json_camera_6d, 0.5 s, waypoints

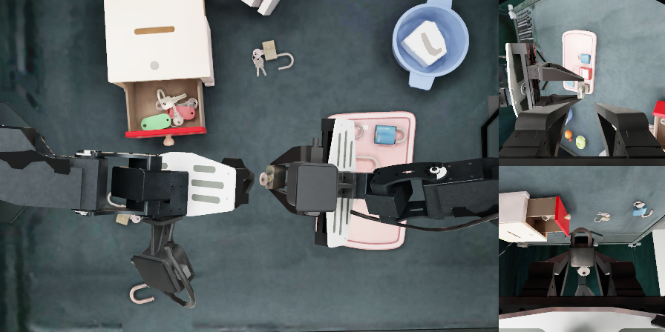R 37 15 685, -78 -6 62, -5 100 3, 30. L -15 16 631, 62 1 79, -78 -5 62, 30. Camera 869, 0 2 -100
{"right": {"position": [0.037, 0.015, 0.685], "rotation": [0.622, 0.013, 0.783, -0.054, 0.998, 0.026], "gripper": 0.030}, "left": {"position": [-0.015, 0.016, 0.631], "rotation": [-0.050, 0.998, 0.023, -0.784, -0.054, 0.619], "gripper": 0.030}}

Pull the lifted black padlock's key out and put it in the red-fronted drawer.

{"right": {"position": [0.037, 0.015, 0.685], "rotation": [0.618, 0.015, 0.786, -0.054, 0.998, 0.023], "gripper": 0.000}, "left": {"position": [0.009, 0.016, 0.662], "rotation": [-0.049, 0.999, 0.022, -0.785, -0.052, 0.618], "gripper": 0.009}}
